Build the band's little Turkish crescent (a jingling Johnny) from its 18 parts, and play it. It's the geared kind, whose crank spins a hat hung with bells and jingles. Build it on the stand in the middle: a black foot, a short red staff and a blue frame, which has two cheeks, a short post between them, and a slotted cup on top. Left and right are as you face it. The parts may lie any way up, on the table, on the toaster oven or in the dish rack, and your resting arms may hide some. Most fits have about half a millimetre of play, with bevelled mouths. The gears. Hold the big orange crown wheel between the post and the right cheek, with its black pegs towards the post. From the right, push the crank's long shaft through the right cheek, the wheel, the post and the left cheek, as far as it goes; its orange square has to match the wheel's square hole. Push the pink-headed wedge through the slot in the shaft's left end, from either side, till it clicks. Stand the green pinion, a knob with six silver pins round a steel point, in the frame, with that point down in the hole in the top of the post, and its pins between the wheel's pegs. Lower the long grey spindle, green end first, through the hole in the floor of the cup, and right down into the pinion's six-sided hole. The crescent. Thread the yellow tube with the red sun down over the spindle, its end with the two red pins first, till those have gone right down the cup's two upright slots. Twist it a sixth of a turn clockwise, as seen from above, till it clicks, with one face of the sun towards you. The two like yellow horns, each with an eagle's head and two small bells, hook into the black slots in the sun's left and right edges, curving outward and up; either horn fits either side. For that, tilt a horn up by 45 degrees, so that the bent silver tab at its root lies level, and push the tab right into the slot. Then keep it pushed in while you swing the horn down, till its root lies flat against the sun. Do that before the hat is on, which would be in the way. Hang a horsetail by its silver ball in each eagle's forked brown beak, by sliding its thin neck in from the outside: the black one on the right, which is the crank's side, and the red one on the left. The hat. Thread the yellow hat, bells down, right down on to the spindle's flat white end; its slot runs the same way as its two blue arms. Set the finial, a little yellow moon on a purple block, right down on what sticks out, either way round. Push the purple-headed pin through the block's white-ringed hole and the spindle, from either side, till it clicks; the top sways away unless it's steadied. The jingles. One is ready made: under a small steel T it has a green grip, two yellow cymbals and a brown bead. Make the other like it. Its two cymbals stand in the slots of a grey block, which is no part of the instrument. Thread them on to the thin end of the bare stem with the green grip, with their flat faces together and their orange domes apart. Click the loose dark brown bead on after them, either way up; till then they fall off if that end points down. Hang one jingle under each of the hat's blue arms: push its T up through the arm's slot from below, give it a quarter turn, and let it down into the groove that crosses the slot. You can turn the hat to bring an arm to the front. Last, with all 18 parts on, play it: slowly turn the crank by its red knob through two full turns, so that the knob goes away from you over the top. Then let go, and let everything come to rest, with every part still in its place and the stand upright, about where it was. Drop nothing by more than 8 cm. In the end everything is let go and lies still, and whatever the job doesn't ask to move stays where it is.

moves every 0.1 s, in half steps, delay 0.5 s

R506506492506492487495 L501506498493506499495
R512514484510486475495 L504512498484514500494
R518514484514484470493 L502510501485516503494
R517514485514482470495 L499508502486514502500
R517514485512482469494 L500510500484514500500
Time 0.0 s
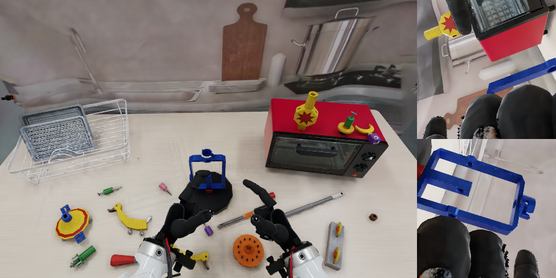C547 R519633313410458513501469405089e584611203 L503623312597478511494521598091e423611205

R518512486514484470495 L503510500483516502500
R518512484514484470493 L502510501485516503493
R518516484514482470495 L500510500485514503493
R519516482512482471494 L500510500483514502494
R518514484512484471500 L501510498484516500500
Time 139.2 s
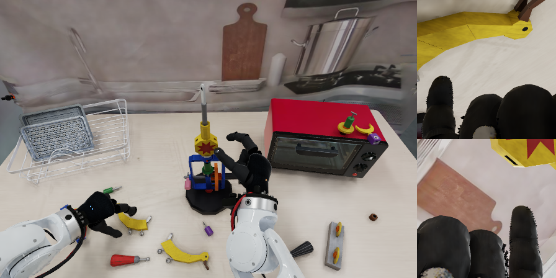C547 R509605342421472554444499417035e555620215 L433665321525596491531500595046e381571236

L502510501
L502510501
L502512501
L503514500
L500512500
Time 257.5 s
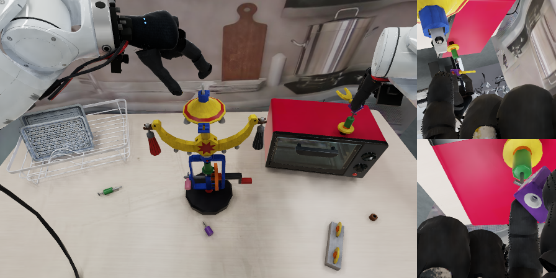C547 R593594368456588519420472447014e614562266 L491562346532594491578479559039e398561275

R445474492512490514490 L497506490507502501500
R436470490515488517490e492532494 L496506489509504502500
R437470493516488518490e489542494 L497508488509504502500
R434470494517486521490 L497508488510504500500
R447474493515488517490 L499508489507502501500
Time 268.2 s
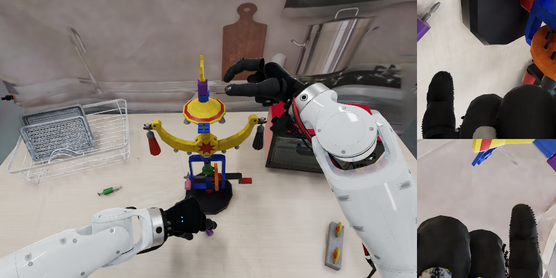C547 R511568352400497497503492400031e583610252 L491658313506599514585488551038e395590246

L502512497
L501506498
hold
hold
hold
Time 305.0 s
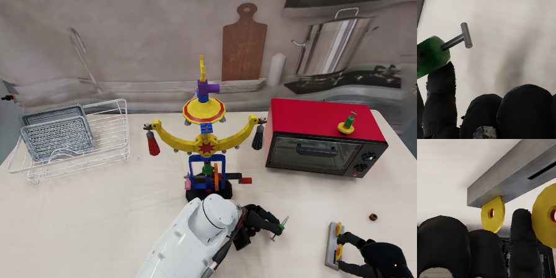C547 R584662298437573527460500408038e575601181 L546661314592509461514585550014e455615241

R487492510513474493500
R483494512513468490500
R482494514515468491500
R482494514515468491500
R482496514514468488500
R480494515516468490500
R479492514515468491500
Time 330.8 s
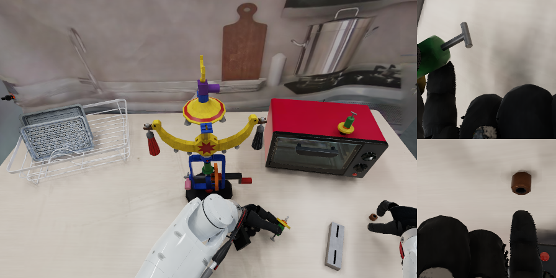C547 R618662319465586537425497434041e594604200 L546661314592509461513585550014e455615241

hold
hold
hold
hold
R514508521
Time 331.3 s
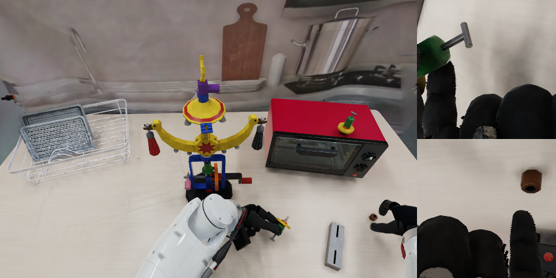C547 R619663320467587536426500433041e595604202 L546661314592509461513585550014e455615241

R524516537
R526516538
R515510522
R504516514
R500522510
R497524508
R498520506
R498512503
R496510502
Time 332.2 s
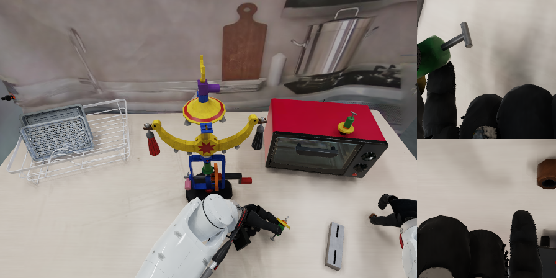C547 R624666326467587536426500432041e596605208 L546661314592509461513585550014e455615241

R496512502
R495516503
R496514502
R496510502500500503483
R499506502500500503483
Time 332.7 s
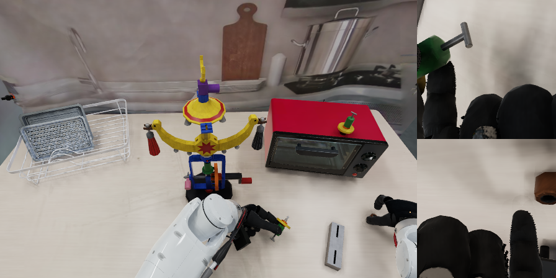C547 R624670328467587536426500432041e595607211 L546661314592509461513585550014e455615241

R500502500502500501472
R498502499500500500478
R500502497499500502489
R500502497499500502489
R500502497500500500489
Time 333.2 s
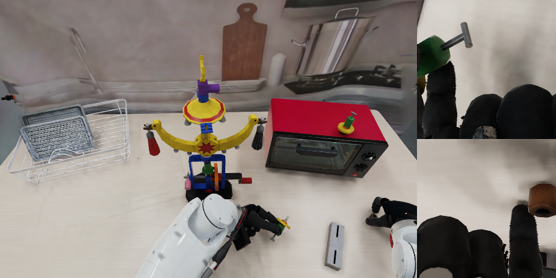C547 R623673328467587536426500432027e595608212 L546661314592509461513585550014e455615241

hold
hold
hold
hold
R498476499
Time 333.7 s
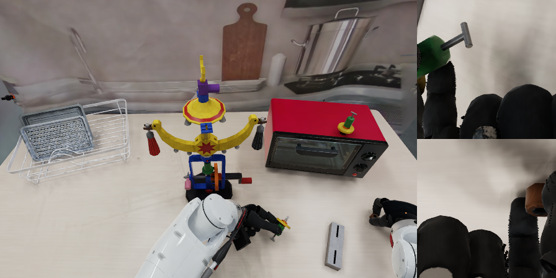C547 R623673329466587536427500432014e595608212 L546661314592509461513585550014e455615241

R498452499
R488432506498498506490
R476428504494496511490
R455446505488494519490
R439466506483492525490
R460480509490494515490
R459480511492494514490
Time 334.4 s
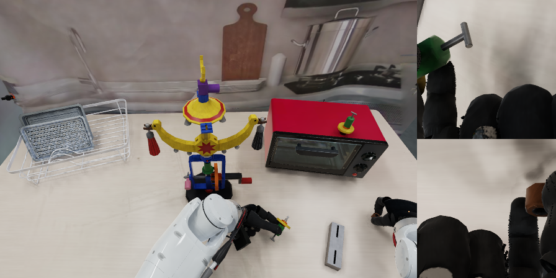C547 R621666327464587534427496432014e596606211 L546661314592509461513585550014e455615241

R438486504484492523490
R455484508492494517490
R457484509490494515490
R439486503483492525490
R457484509490494515490
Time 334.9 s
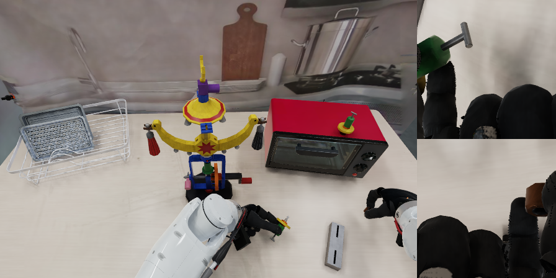C547 R610660327448583521432475431014e599604212 L546661314592509461513585550014e455615241

R457484509490494515490
R439486506483494525490
R458486508489496517490
R458488508489494517490
R439488503483492525490
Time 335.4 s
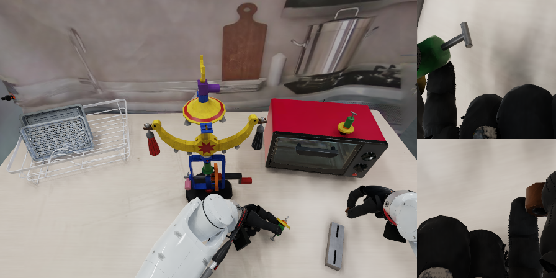C547 R598658327434575509441456432014e600605216 L546661314592509461513585550013e455615241

R458488508490494515490
R458488508489496517490
R441488504483494525490
R457490507489496517490
R457490507489496517490
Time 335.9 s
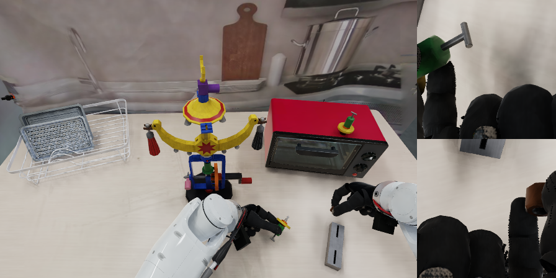C547 R585656327421562496455437437014e600606223 L546661314592509461513585550013e455615241

R446488503485494522490
R455490505489494517490e498498529
R466492504492496514490e500498523
R470496502491496511490
R468496502493498512490
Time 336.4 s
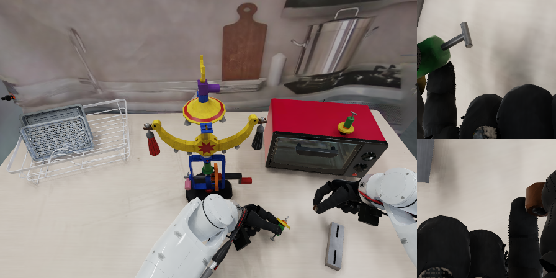C547 R573654327412546485469423444014e598607230 L546661314592509461513585550013e455615241

R473494502494498511490
R485496503496498505490
R489498501
R490500497500500503490
R489502494
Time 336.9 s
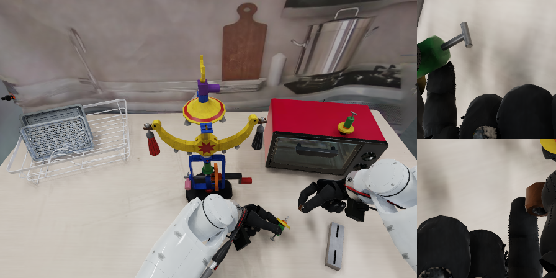C547 R561652326407530477484414452014e596608236 L546661314592509461513585550013e455615241

R489502494
R490502497500500500490
R491502498
R494500501
hold
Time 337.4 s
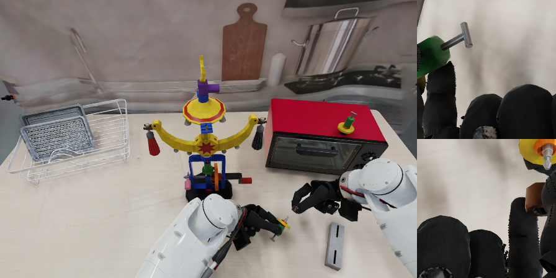C547 R558653325407526476487412454014e594608237 L546661314592509461513585550013e455615241

hold
hold
R497500500502500501490
R494500498504500501490
R492502494
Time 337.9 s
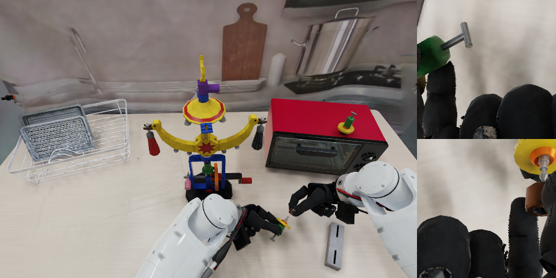C547 R556653324407526476488412454014e594609236 L546661314592509461513585550013e455615241

R492504494
R492504494
R493504492
R495502496
hold
hold
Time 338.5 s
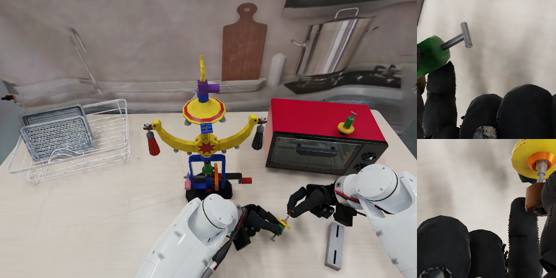C547 R555654323406526476488413453014e593609234 L546661314592509461513585550013e455615241

hold
R498502496
R493504492
R495504493
R495504493
R493504492
R493504492
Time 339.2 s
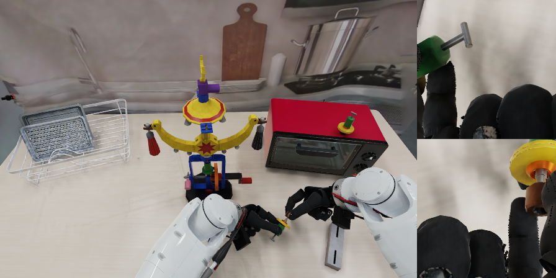C547 R554655322406526476488413452014e593610233 L546661314592509461513585550013e455615241

R497504495
R497502498
R497502498
hold
hold
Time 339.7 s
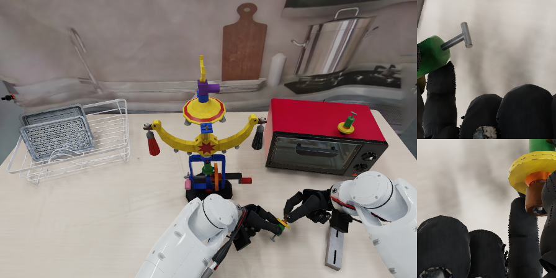C547 R552656321406526476488413452014e592610232 L546661314591509461514585550013e455615241

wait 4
R498500499500500500522
R498500499500500500522
R498500499500500500515
R505498504
R505498504
R505498504
R503498502
hold
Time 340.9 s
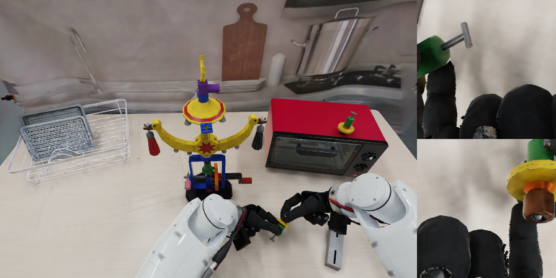C547 R551656320406526476488413453030e592611231 L546661314592509461513585550013e455615241

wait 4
R526494505 L493492502511508506490
R551486512 L485484506522514515490
R556476519503500502500 L481480508529516518490
R545470518503500505500 L483480505528516517490
R517468511505502507500 L483482502528516517490
R494466508508502509500 L483480505529516515490
